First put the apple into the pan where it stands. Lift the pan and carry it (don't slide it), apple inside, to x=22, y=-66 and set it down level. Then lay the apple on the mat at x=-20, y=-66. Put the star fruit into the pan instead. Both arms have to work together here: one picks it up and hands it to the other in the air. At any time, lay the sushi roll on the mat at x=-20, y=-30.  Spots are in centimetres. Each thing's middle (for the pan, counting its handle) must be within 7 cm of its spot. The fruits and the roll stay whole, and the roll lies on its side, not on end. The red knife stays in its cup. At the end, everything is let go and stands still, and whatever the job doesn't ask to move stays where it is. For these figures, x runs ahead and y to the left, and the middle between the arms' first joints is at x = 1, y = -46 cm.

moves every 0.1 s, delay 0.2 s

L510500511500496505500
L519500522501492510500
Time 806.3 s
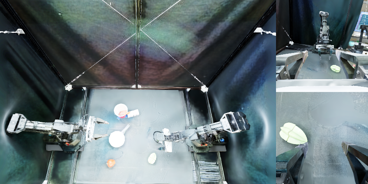C564 R537794290438578490497511599064 L459742304600492501500512599064

L526497531501490512500
L528494534501489513500
L529493535501490514500
L529493533501492515500
R487500495500498499500 L528493534501492516500
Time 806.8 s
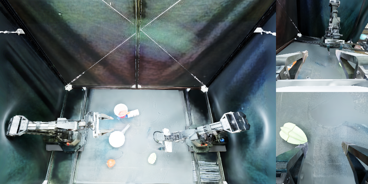C564 R537794290438578490497511599064 L467744313599510512487511599064

R475499490501497498500 L527493534500492516500
R463495486501496499500 L528493534499493516500
R459493483501495500500 L528493534499494516500
R459493481501494500500 L527496534499495517500
R459492480501494500500 L526498533498495518500
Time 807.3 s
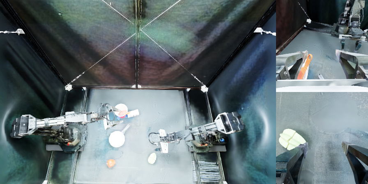C564 R530796289442580490495509599064 L479745327590537521474506596064

R459492481501495500500 L524502533497496519500
R459491480501495501500 L523505531497497519500
R458491480501494501500 L521508529497497519500
R459490480501494501500 L519511527496498520500
R459490480501495501500 L516514523496499519500
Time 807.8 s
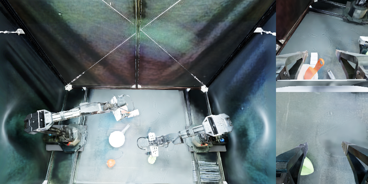C564 R514796282445583488489507599064 L490751340572565523468502595064

R458489480501495502500 L513516521496499519500
R458488480501495503500 L509518517496499519500
R459488479501495503500 L508519515496500519500
R459487479501494503500 L505520513495500519500
R459487479502494504500 L503520511495501518500
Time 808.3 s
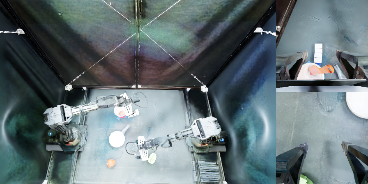C564 R499796277447584487483505598064 L496763346548586517467500594064

R459486480501495504500 L501521509495501518500
R459485479501495505500 L501521507495501518500
R463484479500496505500 L500520506495501517500
R465484480500496505500 L500518505495501516500
R468483482500496505500 L499515505496501514500
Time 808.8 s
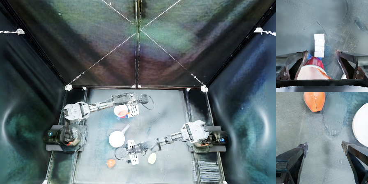C564 R482797270447584486477502597064 L497781349513599505469499595064

R471483482500497506500 L499512505497501511500
R480483486500498505500 L501501505499501505500
R482483486499498505500 L502498505499501504500
R481483486499498505500 L503497505499500504500
R483483488499498505500 L502496504
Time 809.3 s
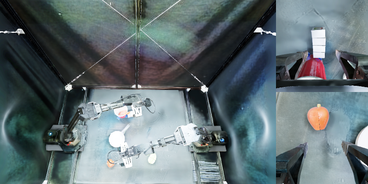C564 R472798267446583485474500597064 L496793349492600498471500596064

R486485488499498504500 L502494505501500501500
R487485488499498504500 L503493504501500500500
R488485488499498504500 L502494504500500501500
R490483489499498504500 L503490504
R490484490499498504500 L504489504501500499500
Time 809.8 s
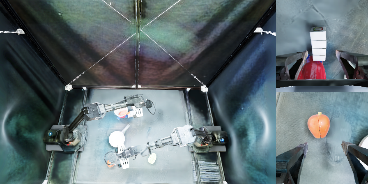C564 R467799265446583485473500596064 L495798349483598495471500596064

R490486490499499504500 L503490504501500499500
R490487490499499503500 L503491504500500500500
R491485490499499503500 L503490503
R493483490499499504500 L503488504
R493480490499499505500 L504485504501501497500
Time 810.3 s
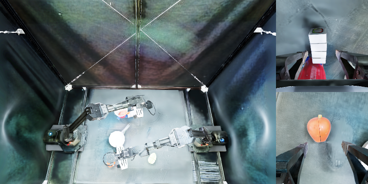C564 R465801264446583485473500596064 L495802349477597493472500596064

R494480490498499504500 L504484504501500497500
R495480490498499504500 L504483504502500496500
R494480491498499504500 L504483504502500496500
R495480491499499504500 L504483504502500496500
R495481492499499504500 L503483503501500496500
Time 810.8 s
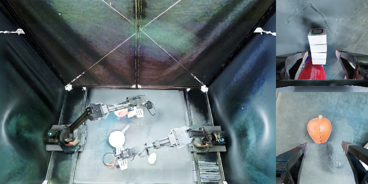C564 R464802264446583485472500596064 L495803349476597493472500596064

R497485495499499503500 L503484503501500497500
R497487498 L502489503
R498489500 L501495502
R498492500 L500498501
R499495500
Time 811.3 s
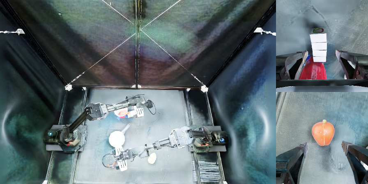C564 R464799262444581484472500596064 L496799349479598494472500596064

R499498501
hold
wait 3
R496506499
R493514496
R491521496
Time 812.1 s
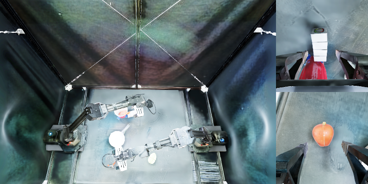C564 R463797261443581483471500596064 L496798350479598494472500596064

R493528496
R496526497500500497500
R497522496
R497523497
R497523497
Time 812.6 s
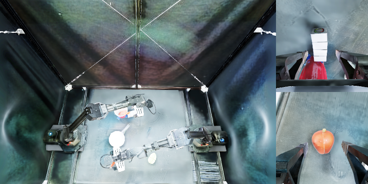C564 R459799260442579483471500596064 L496798350479598494472500596064

R500522497501500497500
R501521498501500497500
R500521497501500497500
R499523497500500497500
R500521497500500497500
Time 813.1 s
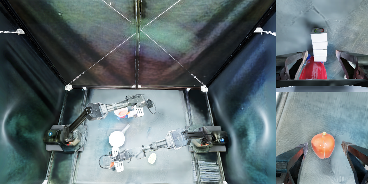C564 R457801260441579483471500596064 L496798350479598494472500596064

R502518497501500497500
R503517498501500497500
R504517498501500497500
R504518499500500497500
R504518499500500497500
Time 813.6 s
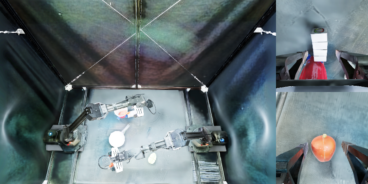C564 R456803260441579483471500596064 L496798350479598494472500596064

R503513499
R502508499501500498460
R501504499500500499460
R501500499500500500460
R501501500500500500460
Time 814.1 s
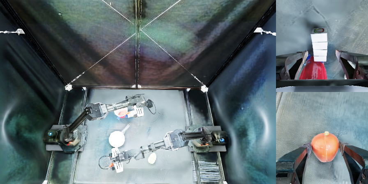C564 R457807259443581483471500596051 L496798350479598494472500596064

R501501500500500500460
R501501500500500499460
R501502501
hold
hold
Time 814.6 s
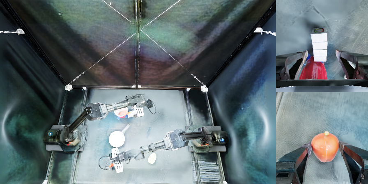C564 R457807259443581483471500596050 L496798350479598494472500596064

hold
hold
hold
hold
R500487503 L499506502
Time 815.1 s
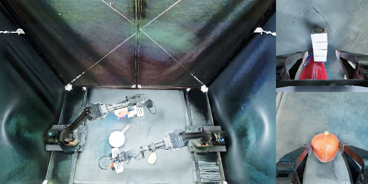C564 R457807259444581483471500596050 L496798350479598494472500596064

R501474507500499500490 L499513504501499499500
R503467518501497499490 L498516503
R502460529501496500490 L498516503
R498462530 L498511501
R500468537500499501490 L498511501
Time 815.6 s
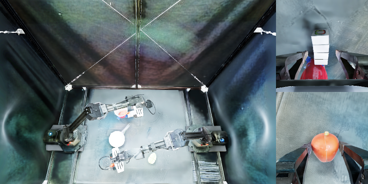C564 R459805260448584482467500595050 L496802350480598494472500596064

R504474537501497499490 L497513501
R507477542501495498490 L497514501
R507478546501496498490 L497516500
R507482547501496498490 L498512500
R508483546501496498490 L498508500
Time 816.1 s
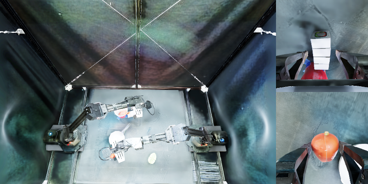C564 R460798275453586480461499592050 L495806350481598494472500596064

R508487541500496498490 L498507499
R507488538500497498490 L499506500
R506493534500497499490 L499505501
R504496530500498500490 L499506500
R502503522 L499505500500500500460
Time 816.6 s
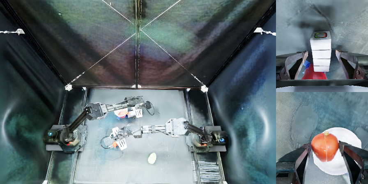C564 R464798290459589479455500589050 L495808350481598495472500596064

R502509515500499500490 L499505500500499500460
R502508510 L499503499500500500460
R503512507 L499502499500500501464
R502513506 L499502499500500501464
R502513505 L499502499500500501464
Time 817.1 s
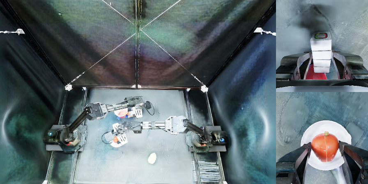C564 R464799298460589478451500587050 L495808351481598495472500596036

R502509506
R502509506
R503511506 L500502500
R503511506 L499503500
R503511506
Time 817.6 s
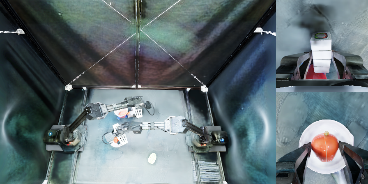C564 R464802298460589478451500587050 L495808351481598495471500596036

R502507506
R502504506 L500502499
R502502505
R502502506 L500502499
R502502505
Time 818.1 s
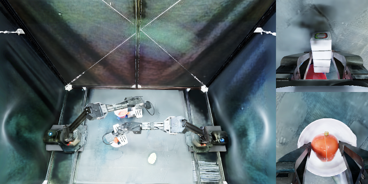C564 R464805298460589478451500587050 L495808351481598495471499596036

R502502506
R502502504
R501500503
hold
hold
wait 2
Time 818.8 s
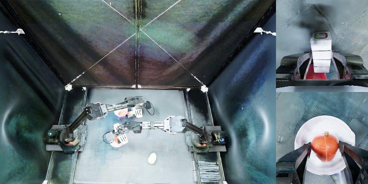C564 R465806300461589478452500588050 L495808351481598495471499596036

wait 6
R506488503500500500515
R512476506500500500515
R518468515505496498513
R521465521509492495500
R522474523513489492500
R519479524514487491500
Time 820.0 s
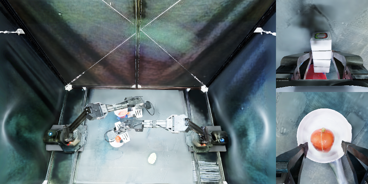C564 R470800303464591479449500586063 L495808351481598495471499596036

R515483523515487492491
R513486523514488492491
R507490516509492495494
R506493514508493496500
R507498514508493496500 L499502500
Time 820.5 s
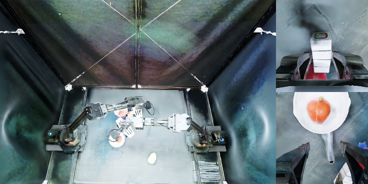C564 R479796312481598492435493575056 L495808351481598495471499596036

R505499511507495497500
R503501509506496497500
R502503508505496497500
R501503507504496498500
R500505504503497498500
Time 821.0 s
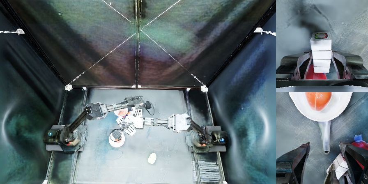C564 R482795317488599501427490568055 L495808351481598495471499596036

R499507503503498498500
R498510502503497498500
R498512501503497498500
R497511499503497498500
R497507499
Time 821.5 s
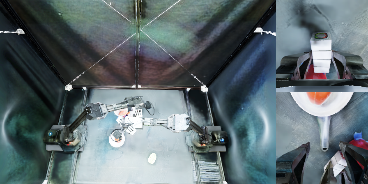C564 R483796320490599505424489565055 L495808351481598495471499596036

R497504498
R496502496
R497503495
R497503495 L500502499
R497502495
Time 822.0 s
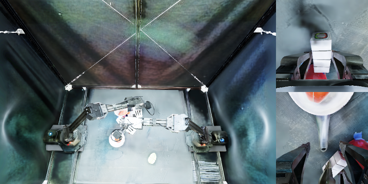C564 R483798321491599507424489564055 L495808351481598495471499596036

R499501497
hold
hold
hold
hold
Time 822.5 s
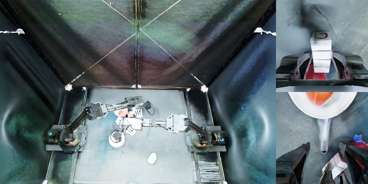C564 R482799319491599507423489563055 L495808351481598495471499596036

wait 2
R499507500
R499513501
R499518501
R501518502 L500502499
R502514502
R502513501
R503513501
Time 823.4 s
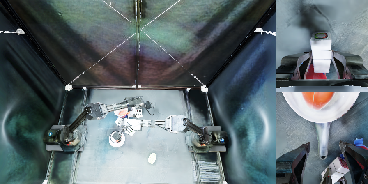C564 R481802320490599507423488562055 L495808351481598495471499596036

R503513502
R504513502
R503513501
R504513501
R504510501
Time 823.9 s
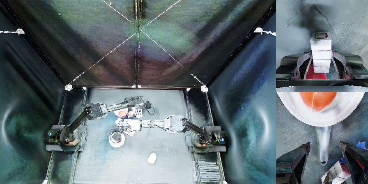C564 R480806320490599507423488562055 L495808351481598495471499596036

R504507501
R504505501
R504505502
R504505502
R502503502
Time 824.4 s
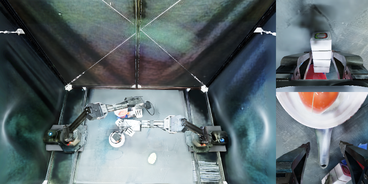C564 R480808320490599507423488562055 L495808351481598495471499596036

R502503501499501499460
R502501501499501500460
R501500502499501500460
R500499501500500500477
R500498501500500500477
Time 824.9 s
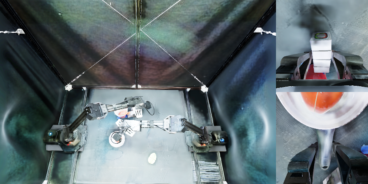C564 R481809319492599507423489562025 L495808351481598495471499596036

R499498501500500500477
hold
R500498501
hold
R499499501
R499499502
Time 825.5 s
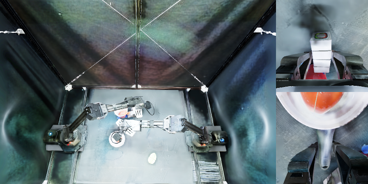C564 R482809320492599507423490563025 L495808351481598495471499596036

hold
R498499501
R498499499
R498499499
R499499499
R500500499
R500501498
